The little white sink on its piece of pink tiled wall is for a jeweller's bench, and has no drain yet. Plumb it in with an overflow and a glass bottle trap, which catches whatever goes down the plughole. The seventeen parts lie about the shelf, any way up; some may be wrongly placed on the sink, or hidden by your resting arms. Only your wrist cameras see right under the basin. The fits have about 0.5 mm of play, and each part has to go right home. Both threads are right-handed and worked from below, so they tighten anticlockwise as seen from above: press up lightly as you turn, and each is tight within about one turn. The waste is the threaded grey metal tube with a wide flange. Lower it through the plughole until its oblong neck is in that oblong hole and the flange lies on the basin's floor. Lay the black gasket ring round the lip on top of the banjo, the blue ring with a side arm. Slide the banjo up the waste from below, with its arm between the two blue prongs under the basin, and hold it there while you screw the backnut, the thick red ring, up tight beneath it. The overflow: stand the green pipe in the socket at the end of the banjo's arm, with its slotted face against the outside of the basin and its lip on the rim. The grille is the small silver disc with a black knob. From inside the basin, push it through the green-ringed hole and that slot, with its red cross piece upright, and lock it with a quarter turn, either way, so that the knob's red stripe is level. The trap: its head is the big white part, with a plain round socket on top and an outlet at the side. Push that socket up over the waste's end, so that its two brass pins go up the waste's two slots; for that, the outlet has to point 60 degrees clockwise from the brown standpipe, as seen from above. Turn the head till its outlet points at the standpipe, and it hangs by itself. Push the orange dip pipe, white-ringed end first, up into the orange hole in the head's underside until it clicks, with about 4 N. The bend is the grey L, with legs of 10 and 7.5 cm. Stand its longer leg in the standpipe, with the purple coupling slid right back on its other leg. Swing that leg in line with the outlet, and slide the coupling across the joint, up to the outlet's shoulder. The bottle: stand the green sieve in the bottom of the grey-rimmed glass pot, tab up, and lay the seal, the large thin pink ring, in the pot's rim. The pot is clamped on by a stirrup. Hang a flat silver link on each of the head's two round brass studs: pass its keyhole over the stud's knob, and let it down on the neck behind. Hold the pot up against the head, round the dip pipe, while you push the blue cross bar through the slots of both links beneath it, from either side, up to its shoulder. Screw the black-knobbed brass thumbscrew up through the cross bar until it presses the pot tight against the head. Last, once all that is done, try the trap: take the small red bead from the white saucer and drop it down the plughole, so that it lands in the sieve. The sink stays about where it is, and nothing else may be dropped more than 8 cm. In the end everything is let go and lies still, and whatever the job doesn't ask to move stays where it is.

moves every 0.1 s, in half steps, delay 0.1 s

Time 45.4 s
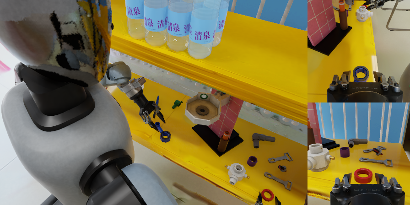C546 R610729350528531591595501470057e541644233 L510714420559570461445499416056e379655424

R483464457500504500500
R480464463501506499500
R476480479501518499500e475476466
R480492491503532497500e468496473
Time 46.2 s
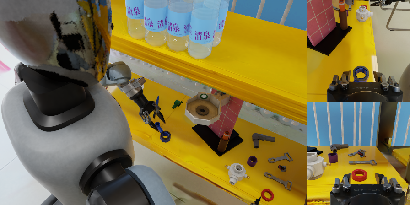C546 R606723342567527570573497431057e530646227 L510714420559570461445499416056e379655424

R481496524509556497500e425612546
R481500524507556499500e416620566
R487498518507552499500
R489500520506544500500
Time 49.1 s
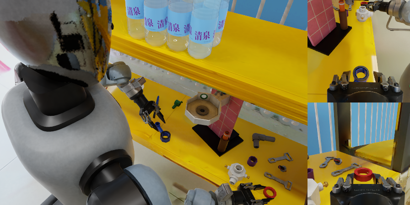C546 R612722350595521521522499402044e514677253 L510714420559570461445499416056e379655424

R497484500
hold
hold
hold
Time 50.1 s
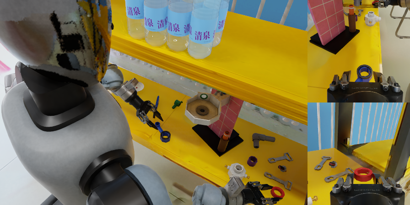C546 R613712344590538521529482406044e519670244 L507715424574560470460503408051e369655411

R418438542472476525490e516486490 L462518529490458470493
R395456564483474523490e506504509 L459520532490456470500
R389468573493474518490 L459520532490458470500
R383486578498474518490 L464516527492464474500
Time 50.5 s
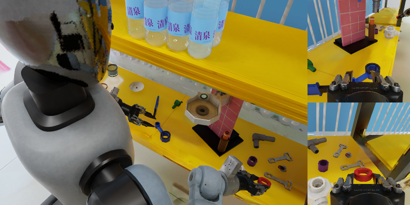C546 R594705353578556528549474417044e522668243 L500716430592538491490503401044e362658389

R385492580501476516490 L470516524493468479500
R386496581504476516490e515512530 L480510520496476482500
R388500583507474516490e524506527 L483510514496482487500
R396498583510472510490 L490506510497490494500
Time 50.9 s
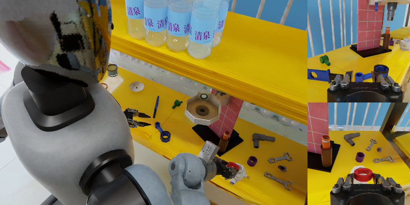C546 R571704369565564542565482426044e523671248 L496718434596525507508500400044e362661375

R393506586513470510490 L496504504
R396510588517466511490e534490512
R402510588520462511490e548478509
R419512583523458506490
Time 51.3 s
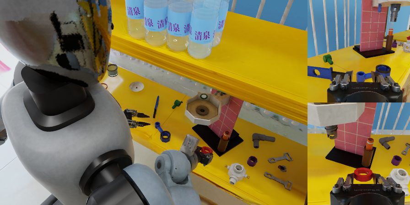C546 R549705388546562564583496444044e528669251 L496718435596525508509499400044e362661373

R429514582525454506490
R457516568527452502490
R484512558530450499490
R515514538528452495490
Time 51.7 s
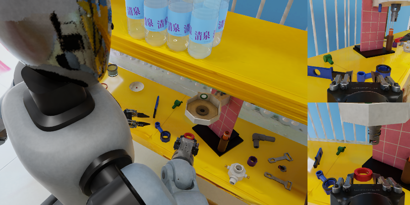C546 R536706404516545588597508479044e538662250 L495719435596525508509499400044e362661373

R535512527528454492490
R549510513524460490490
R558508505520466489490
R552504499514476492490
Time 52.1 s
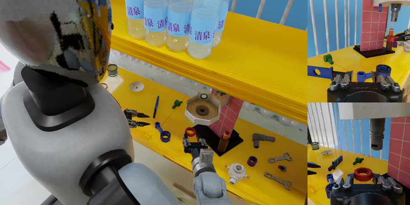C546 R541705409487526596599503512044e545656250 L495719435596525508509499400044e362661373

R542502497511482494490
R523500500507490496490
R516502502
hold
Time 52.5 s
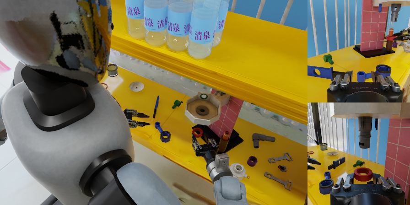C546 R546706408481522596598500520044e548656253 L495719435596525509509499400044e362661373

Re494508500
Re494508500
hold
hold
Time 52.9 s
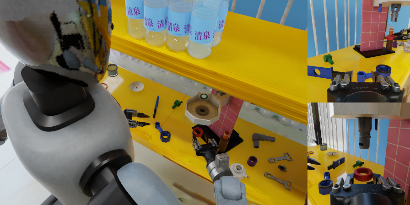C546 R547706408481522596598499520044e547656252 L495719435596525509509499400044e362661373

hold
R518496485500502500490
R537490469500504500490
R564490445500508500490
R574488433500508500490
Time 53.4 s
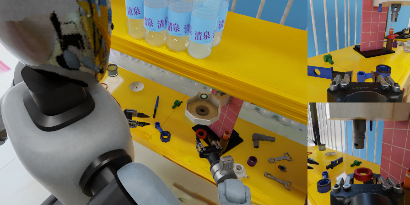C546 R553704403483521596598500518044e547652248 L495719435596525509509499400044e362661373

R587496420499510499490
R597500416499512499490e485472453
R598512412499512499490e480480460
R601518412500512500490
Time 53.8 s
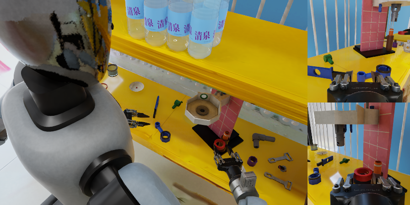C546 R571703386489521597599500511044e546646240 L495719435596525509509499400044e362661373

R600530413499512501490
R597536416497512500490
R585544421499510499490
R583544427499510499490e486520503
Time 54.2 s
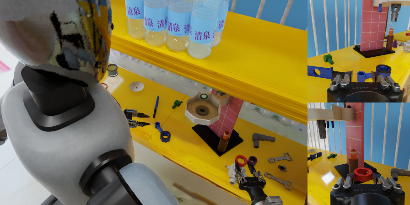C546 R589708370496520598600500504044e545645237 L495719435596525509509499400044e362661373

R580552430497510500490e484532510
R580552430500510500490
R574552435500510500490
R570552440497510500490
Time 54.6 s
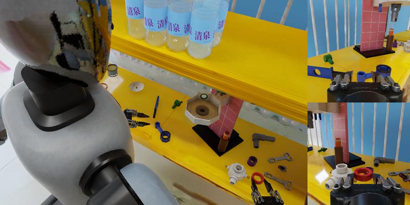C546 R603718357501520598600500499044e543650240 L495719435596525509509499400044e362661373

R553540457499506499490
R540530466e493530524
R521514482e491522514
R513506490
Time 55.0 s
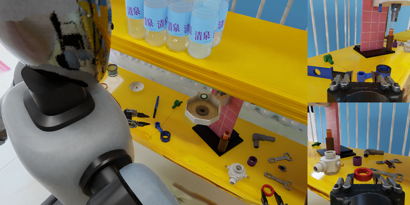C546 R610724351503520598600500497044e543654244 L495719435596525509509499400044e362661373

R501504496
hold
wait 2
R501520499499502501490
R501536499499504501490
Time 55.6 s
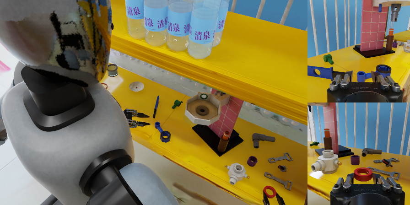C546 R611725351504521598600500496044e542655245 L495719435596525509509499400044e362661373

R499534499
R500524497
R503510497e494516514
Re494512508
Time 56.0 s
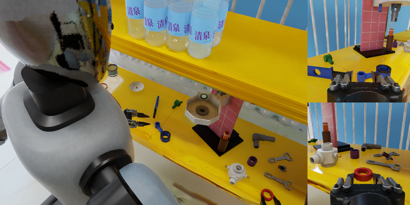C546 R610731351505522598600500495044e542658248 L495719435596525509509499400044e362661373

R503498500503500500515
R501500499500500500515
R503500500500500500511
hold
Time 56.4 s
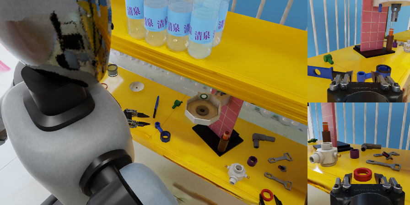C546 R610730351505521598600500495057e541659249 L495719435596525509509499400044e362661373

hold
hold
hold
R499486482
R497472463
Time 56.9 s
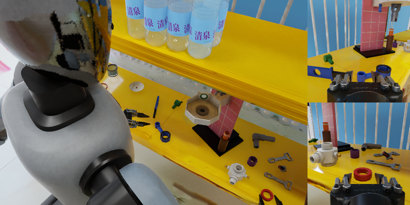C546 R610729350504520598600500495057e541658247 L495719435596525509509499400044e362661373

R495468452499502499500
R489470455500504500500
R482480476500516503500
R480490491500526503500e448484439
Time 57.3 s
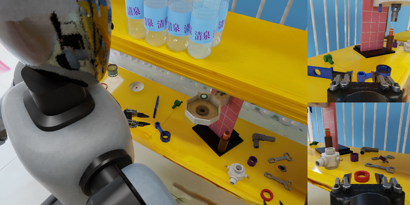C546 R611723341512521597599499487057e536653237 L495719435596525509509499400044e362661373

R467498507501534501500e435492443
R472498511501542501500
R467498512501538504505
R473496510503534503500
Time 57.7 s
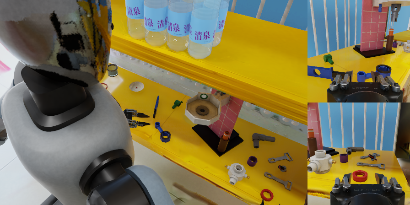C546 R608724341539521589591500460058e526651228 L495719435596525509509499400044e362661373

R482498507501528501500e453514487
R484502507499522501500e458520494
R496498501500512500500
R496498501
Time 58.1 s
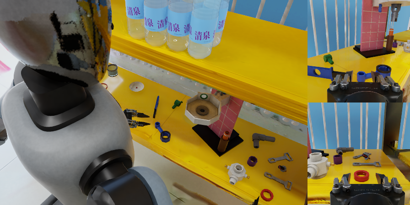C546 R606723342553521582584501445061e519652225 L495719435596525509509499400044e362661373

hold
hold
hold
R510520518
R524538538
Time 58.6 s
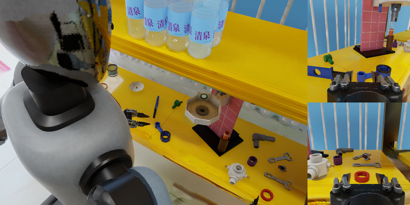C546 R606725343553521582584500445061e519655227 L495719435596525509509499400044e362661373

R527536538500498500495
R522526526500498500495
R515518516499500499490
R507512513499500501493
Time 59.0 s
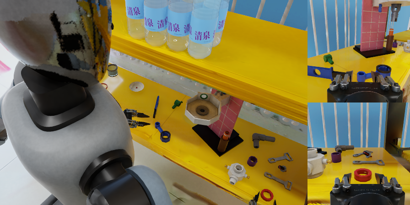C546 R610730350552520583585500447055e520661233 L495719435596525509509499400044e362661373

R504506504499500501478
R503502500500500500481
R500502500500500500488
R500502500500500500491
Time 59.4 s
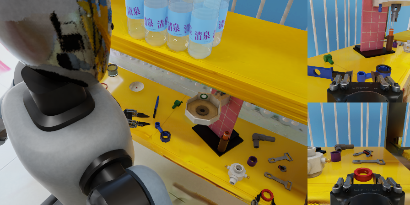C546 R611731350552521583584500446044e521661234 L495719435596525509509499400044e362661373

R500502500500500500490
R500502500500500500490
R499484501
R499466501
R500444500
R503432500e496472470
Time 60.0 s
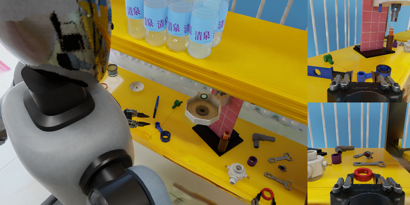C546 R611725350552521582584501446044e521659232 L495719435596525509509499400044e362661373

R500454503e493486482
R499480501
hold
hold
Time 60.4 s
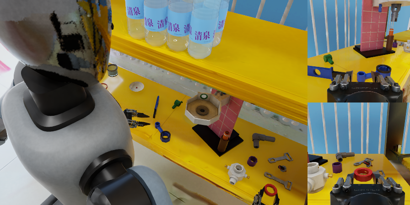C546 R610720351552521583585501447044e521656229 L495719435596525509509499400044e362661373

R503498500
R503498500
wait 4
R513482499491500503490 L499500501
R524468496483502506490
R517444509476502510490
R497442525470502515490
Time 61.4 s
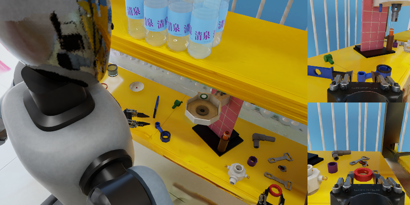C546 R614717349553534578583498444044e525651227 L495719435596525509509499400044e362661373

R460432553472500514490
R433434572473498513490
R406446584480496511490
R399452588486496508490e504550541
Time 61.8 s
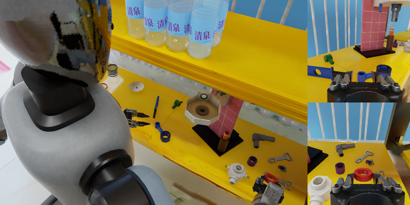C546 R605706359550555567582494444044e530648228 L495719435596525509509499400044e362661373

R389468590491496508490e500560551
R392468587494496506490
R391478583494494506490
R392480584499494504490
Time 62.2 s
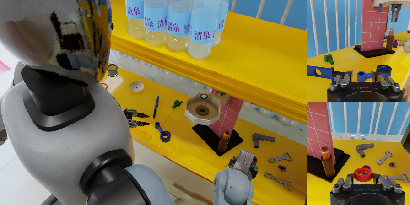C546 R583702375546563563583494445044e532658239 L495719435596525509509499400044e362661373

R392484581501494504490
R391488580500494503490e541520570
R391490580503494503490e524532575
R392490581506492500490
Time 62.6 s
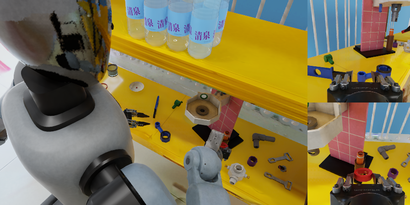C546 R563699391543563564585496447044e535666253 L495719435596525509509499400044e362661373

R392500578508490500490
R393506577508490500490
R408516569516490496490e505514545
R415520567524486493490e517498526
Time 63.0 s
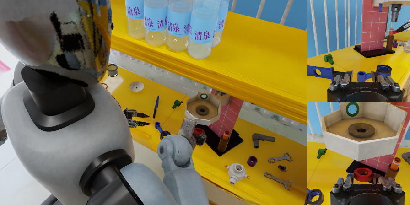C546 R542698407540556573588499452044e533673263 L495719435596525509509499400044e362661373

R457536539528482489490
R491540520533480488490
R534544486528484486490
R551538472526488489490
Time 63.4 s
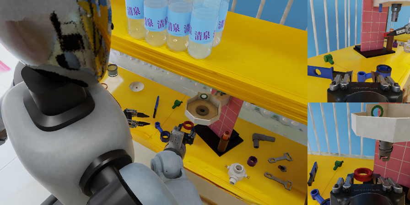C546 R539702413533532589593501464044e537669260 L495718435596525509509499400044e362661373

R553528471517492492490
R538522476511494494490
R518508487506496497490e493496484
R509510494e492502491
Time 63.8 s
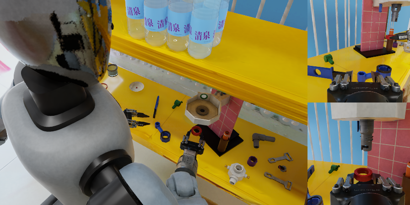C546 R547706409530522593595500469044e539664253 L495718435596525509509499400044e362661373

hold
hold
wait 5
L523520500
L547538502499500499500
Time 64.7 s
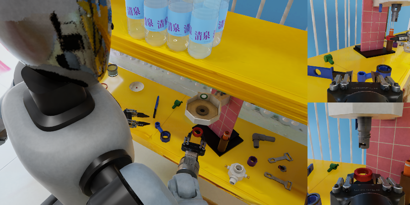C546 R547706409530522593595500469044e538664253 L496720436596525509509499400044e364663374

L548536500497500497494
L537528500499500499494
L524518502500500500490
L517510500500500500493
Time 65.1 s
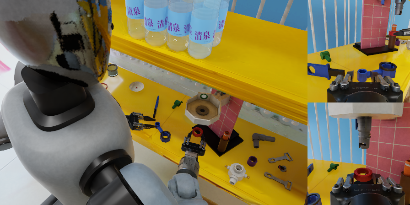C546 R547706409530522593595500469044e538664253 L504726436597524508509498400037e369668376

L508506500500500500478
L504504496499500501481
L501502496499500501488
L501502496500500500491
